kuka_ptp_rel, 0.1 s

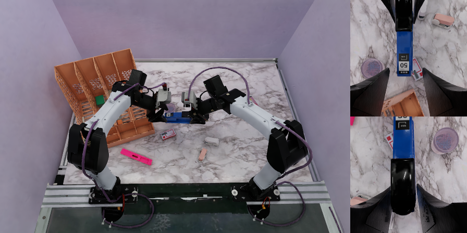R joints 30 97 75 -37 -39 -46, 299 -32 132, 4 74 -68, 100 -6 -1, 37. L joints -19 95 77 -49 55 64, 304 78 163, -5 -85 -53, -100 6 0, 56. Camera -146 58 961, 48 -2 -88, -2 -100 2

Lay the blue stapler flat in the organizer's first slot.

R: GRIP(0.0)
L: PTP_REL {A1 -0.04, A2 0.09, A3 0.02, A4 -0.03, A5 -0.01, A6 -0.03}
L: GRIP(55.4)
